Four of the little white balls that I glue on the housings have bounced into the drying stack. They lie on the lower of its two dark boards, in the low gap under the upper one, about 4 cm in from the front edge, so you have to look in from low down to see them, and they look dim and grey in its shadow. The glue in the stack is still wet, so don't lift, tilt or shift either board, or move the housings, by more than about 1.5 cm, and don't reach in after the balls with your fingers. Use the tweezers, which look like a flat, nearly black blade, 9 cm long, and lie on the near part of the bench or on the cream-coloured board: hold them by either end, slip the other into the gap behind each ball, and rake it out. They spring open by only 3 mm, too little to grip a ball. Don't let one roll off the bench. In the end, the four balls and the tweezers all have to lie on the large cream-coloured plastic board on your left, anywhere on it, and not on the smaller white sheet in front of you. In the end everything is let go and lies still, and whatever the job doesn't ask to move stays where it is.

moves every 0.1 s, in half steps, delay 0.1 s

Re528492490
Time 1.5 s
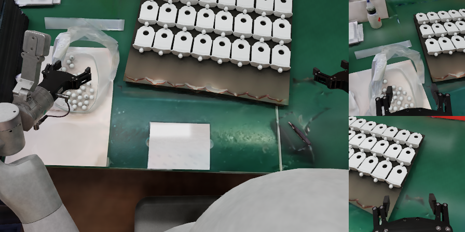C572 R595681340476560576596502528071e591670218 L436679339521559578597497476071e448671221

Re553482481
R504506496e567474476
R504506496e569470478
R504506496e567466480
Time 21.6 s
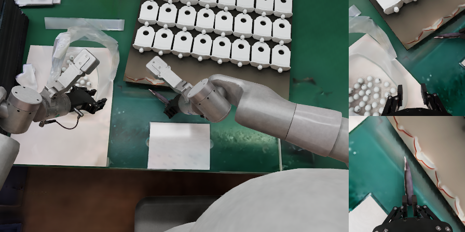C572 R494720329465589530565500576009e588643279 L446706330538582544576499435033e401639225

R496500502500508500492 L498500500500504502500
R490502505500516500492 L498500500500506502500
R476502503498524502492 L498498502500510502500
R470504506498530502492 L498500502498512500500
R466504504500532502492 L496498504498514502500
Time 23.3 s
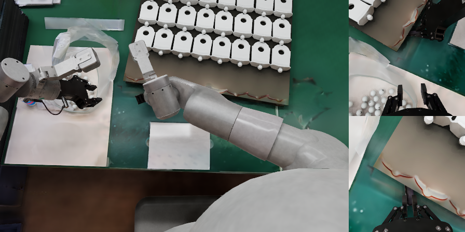C572 R477722339480589540590501544009e561647277 L444705331549584523542500409033e401635239

R476502501504466500492 L498500504498518502500
R480502503502464500492 L498498504498518502500
R486498505502464498492 L498498504500518502500e502482528
R490498507502462498492 L498498504500518502500e500478528
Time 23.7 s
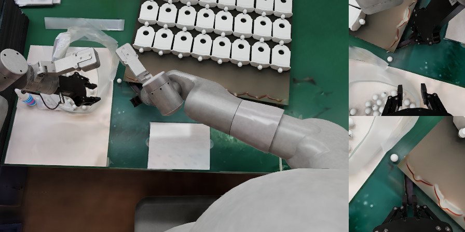C572 R471723338469589535576501564009e561643280 L444705332551585516530500405033e403634244

R492498504502462498492 L492498504500518504500
R498498506504464498492 L496498504500518502500
R498496506502464498492 L498500504498518502500
R498498506502464498492 L498500504498518502500
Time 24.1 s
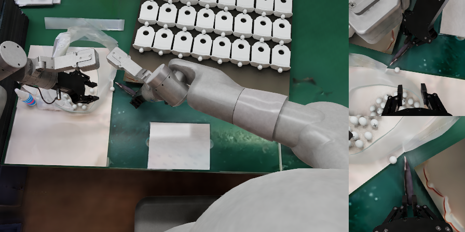C572 R469723337462588526559501581009e561637284 L443704333551585510520500402033e403632249

R494496508504464500492 L498498506500518502500e504478530
R492498498504468500492 L498498504500514502500e499474526
R491498490502472500492 L492498502500512504500
R491498488500484500492 L496498500500508502500
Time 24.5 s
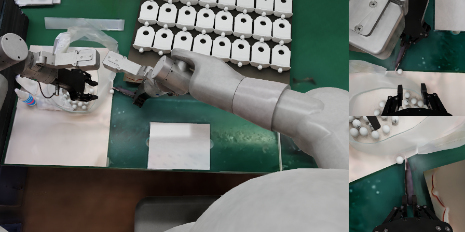C572 R468723336456588516534501594009e559631287 L443704333551586504507500400033e405629254

R496498494
R495498490e506512496 L500502500498504502500e499482512
R495500486e508514496 Le497478514
R497502484500498500492 L494500500500504502500
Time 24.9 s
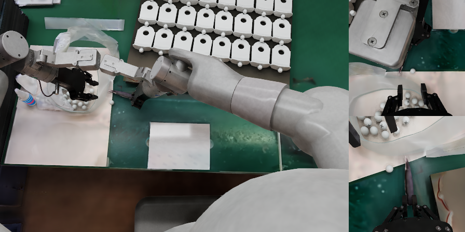C572 R467722335455588514530500595009e559631287 L443704333551586502504500400033e405628256

R499502488
R500502496
hold
hold
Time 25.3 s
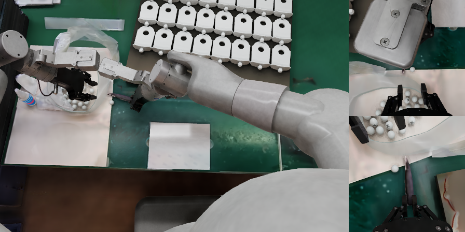C572 R466722333455588514529500596009e559632287 L443704333550586501503500400033e405627257

hold
hold
hold
hold
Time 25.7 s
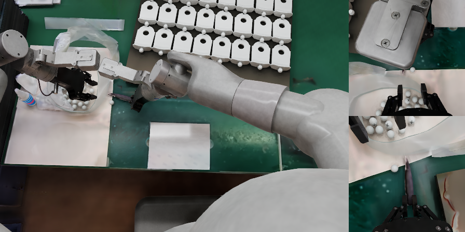C572 R466723333455588514529500596009e560632287 L443704333550586501502500400033e405626257

R514496495498508500492 L510518495
R528492492498516500492 L520538493
R547490487500524500492 L529556486
R561490485500530500492 L533560484
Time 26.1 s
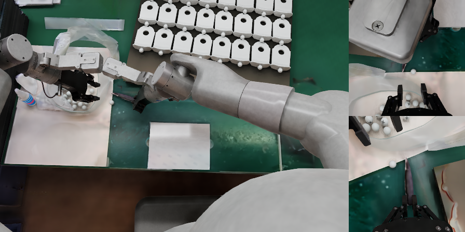C572 R470721332457588518537499593009e565634287 L445708333551586502503501400033e406628257

R569494478498534502492 L531560488e515512513
R571500478498536502492 L532558492e517510517
R571504474496536500492 L526546497
R569506474496536500492 L526538499
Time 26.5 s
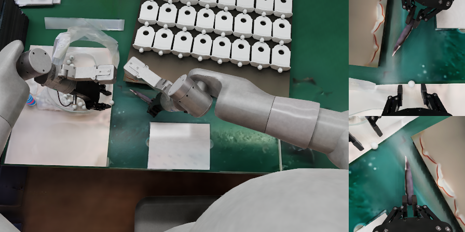C572 R483720329462588528558499581009e579642282 L450719332550586502503500400033e409630259

R569506476498536502492 L516524497
R569506474498536502492 L506512496
R571506474496536500492 L500504496
R569504476496536500492 L502504496
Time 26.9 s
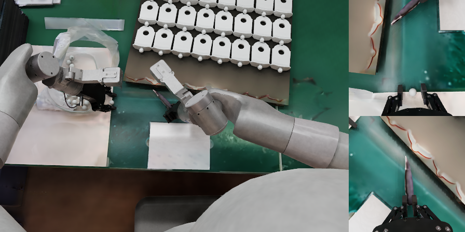C572 R495720326470588536575499566009e589649274 L453723332551586501503500400033e411632260

R569504478498536500492 L502502496
R569504476498536500492e533532442 L502502498
R569504474498536500492e531530442 Le498488506
R567506472498536502492 Le498488508
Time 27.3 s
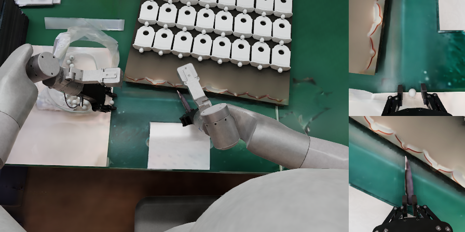C572 R510720322482589542591499542009e596656263 L453723332551586501503500400033e411632260

R559506479498530502492 L496498502
R553504485498526500492
R533502508500518500492
R514502529500510500492
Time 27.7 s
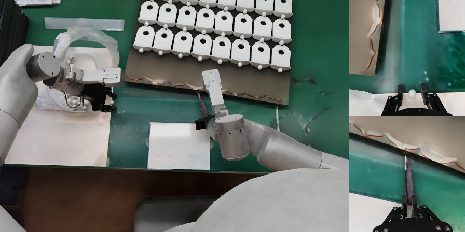C572 R521721319489589545597500524009e601658256 L453723332551586501502500400033e410631261

R500502544
R492498544
R492496538
R494496530
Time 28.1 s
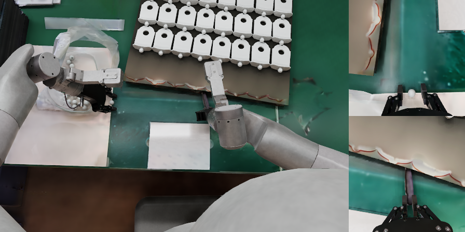C572 R522722326491589545598500520009e598658259 L453723332550586501502500400033e410631261

R495498524 Le498488506
R495498520 Le498488506
R497498518
R497496516
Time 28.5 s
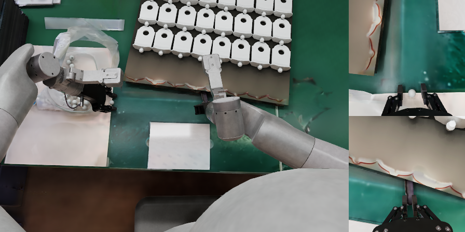C572 R521722330491589545598500519009e596657261 L453723332551586501502500400033e410630262

R497498514 L502502496
R497498514
R497498514
R499496512
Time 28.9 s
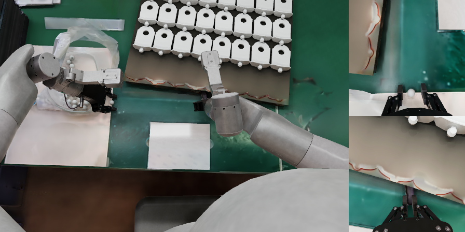C572 R520722333491589545598500519009e595657262 L453724332550586501502500400033e410629262

R500496506
R500498504
hold
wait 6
R486500503 L500502500500500500467
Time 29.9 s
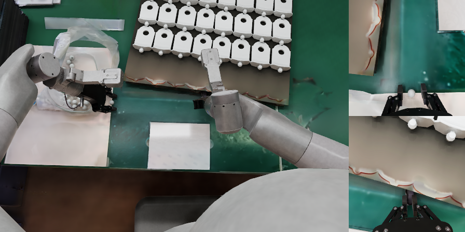C572 R520722334491589545598500519009e594657263 L453723332551586501502500400033e410629262

R474500505498498500492 L500504500500500500467
R464498506498486500492 L500504500500500500479
R464500506500478500492 L500504500500502500489
R464498504502470500492 L502480494500500500489
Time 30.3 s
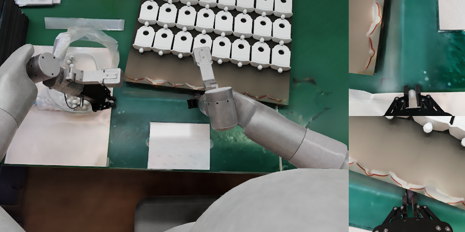C572 R515722335488589543597501526009e591656265 L453724332551586501502500400012e410629262

R460500502500466498492 L501458490500500502489
R466500502500464498492 L495452480500494502490
R468498504502462500492 L490460472500490502490
R478500503504462500492 L479480453500484506490
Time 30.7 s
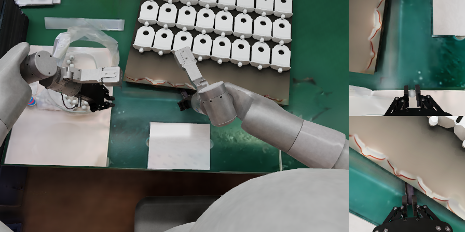C572 R507722334479589539589501546009e591653270 L453717330550587502504500400012e406626259

R488502503504462500492 L473494441498478508490
R492502500502464498492 L464502434496474508490
R496500502502466498492 L461502440496474508490
R490500495504476500492 L451504447496474508490
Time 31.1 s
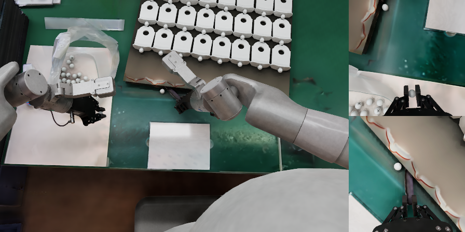C572 R502722333467589533572501569009e593647275 L448715320544589509520500402012e398620246

R489502489504484500492 L445504455496474508490
R478504473500492500492 L438506463497474510490
R474502471 L438506469496476508490
R479502475 L463504482498486504490
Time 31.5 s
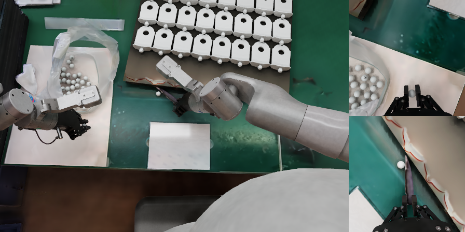C572 R499722331464588530563500577009e593644278 L435715311535592516540500408012e393614236

R491504484 L467508484498490504490
R500504496 L467512486498490502490
R502504498 L461514482496488504490
R502502498 L475510487496492502490
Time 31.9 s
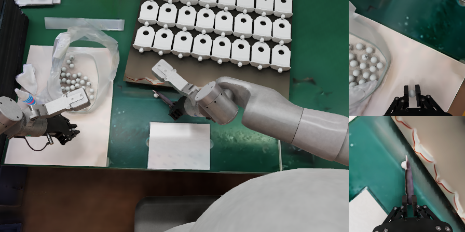C572 R497722328463588530563500578009e592645277 L429716309532593517547500412012e392612232

R502502498 L485514489
R502502498 L487518491
L489520489
L492516492500498502490
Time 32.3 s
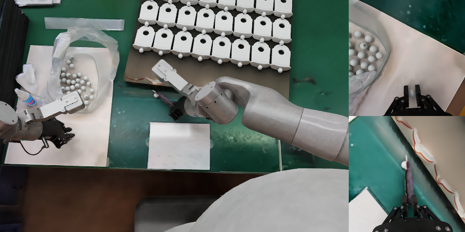C572 R496722328463588530563500578009e592645277 L424719307531594517550500413012e392612231

L494514492
Re502490506 L496512492
Re502490508 L494512492
R500498504 L492512492
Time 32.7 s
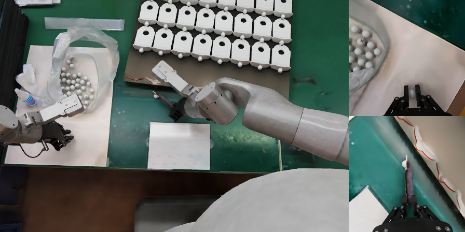C572 R497723328463588529563501578009e592644277 L423721306530594518551500414012e392612231

L496510494
L498506496
L500504498
L500504498
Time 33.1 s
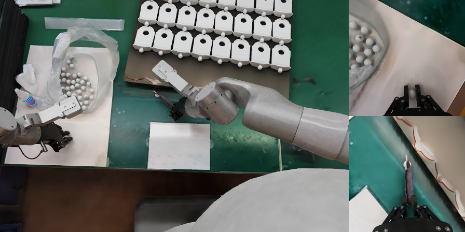C572 R497723328463588529563500578009e592644278 L422722305530594518551500414012e392612231

L500504498
L502502498
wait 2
R502486500 L500502498500500500521
R504474500 L500500500500500500521
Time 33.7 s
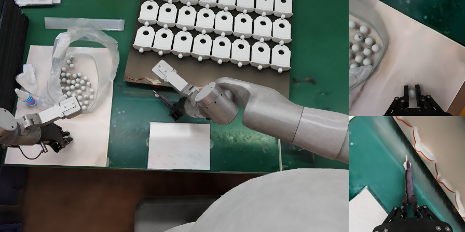C572 R497722328463588529563500578009e592644278 L422723305530594518551500414013e392612231

R520476495500508500492 L508478504500498500518
R538486490500516498492 L516456507
R557496479496522496492 L529446516502494498500
R565498474496526496492 L539450522504490496500
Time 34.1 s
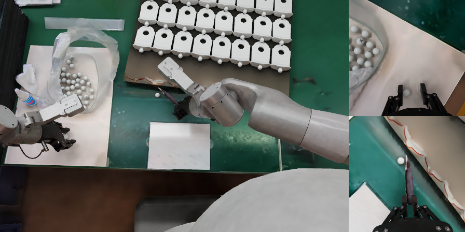C572 R502718327467589532569499572009e596645275 L425718305529594517552499415032e391611230

R571502474496528496492 L552470527506482496500
R569504472494530498492 L558486531506476494500
R571506474494530498492 L568498528504476494500
R571508474494528498492 L568500526504476494500
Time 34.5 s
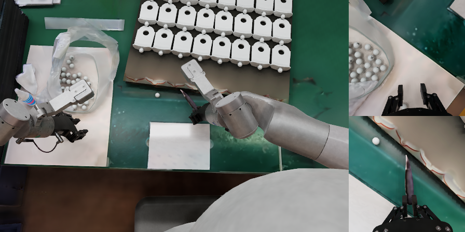C572 R514717323475590535581499559009e603648269 L433713310530592524563500422032e391610230

R571508474494528498492 L570500526506476494500
R571506474494528498492 L567500524506476494500
R571506474494528496492 L569500524506476494500
R573506476494530496492 L568500526506476494500
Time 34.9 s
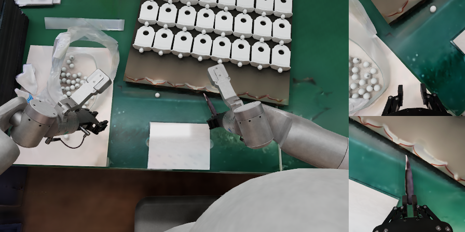C572 R529718318485592536592500539009e611649260 L448713317527590534578500437032e393616235

R571506476496530498492 L570500526506476494500
R571506474496528498492 L569500524508476496500e523558517
R559506477494522498492 L569500524508476496500e529564516
R549504483496518500492 L571502522506474494500
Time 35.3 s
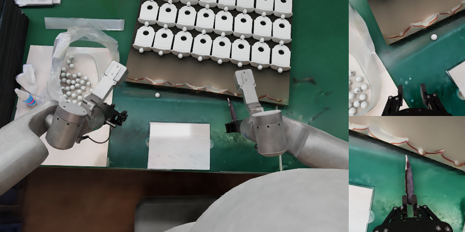C572 R542719314493593535598500519009e617648254 L460713323522587544588501453032e397626239

R528502490498510500492 L572502526506474494500
R512502493 L567500524506478496500
L543500514504486498500
Re505488512 L535500512504488498500
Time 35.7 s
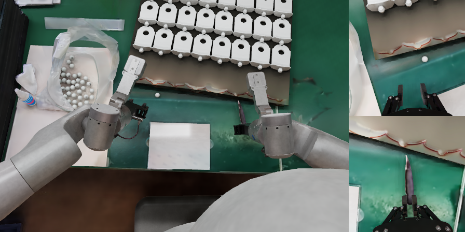C572 R547720313496594534599500513009e620647252 L473713327517585551595500468032e404637243

Re507486514 L531502514504486498500
R502498504 L537502514504488498500
L527502513502490498500
L518500507502494498500
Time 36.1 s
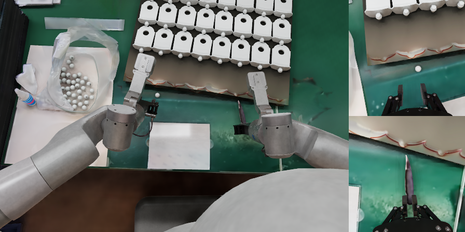C572 R547719313496594535599500513009e621646253 L478713330513583554597501476032e409643246

L510500505502494500500
L510500505502494500500
Re505484514 L512500507502494500500
Re505484516 L510502505500494500500
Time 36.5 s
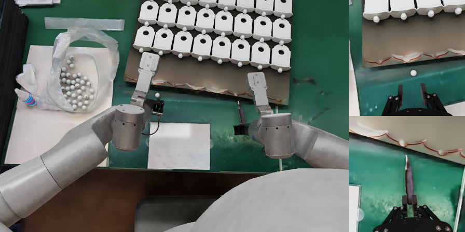C572 R547720312495594534599500513009e621645253 L482713331511582556598500481032e412646247

R502496506 L510502505500494498500
L510500505
L508500504502496500500
R500502496 L504500504e510512495
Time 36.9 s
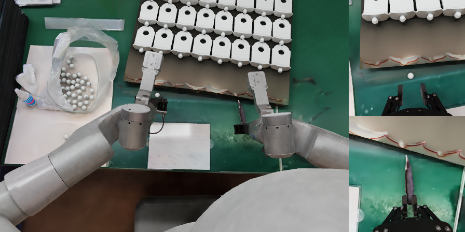C572 R547719313495594535599500513009e621644255 L484713332510582557599500484032e415648248

hold
hold
hold
hold
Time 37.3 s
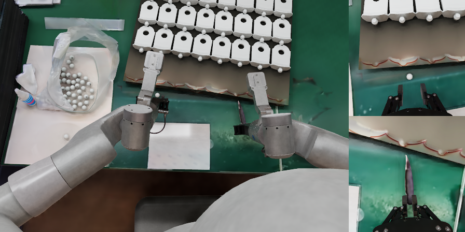C572 R547720312496594534599500513009e621644255 L485713332509582557599500485032e416649248

R499504524 L499516510
R499506546 L501530520
R498502538 L501522514
R496502534502500500492 L503516514
R496504534 L503518518
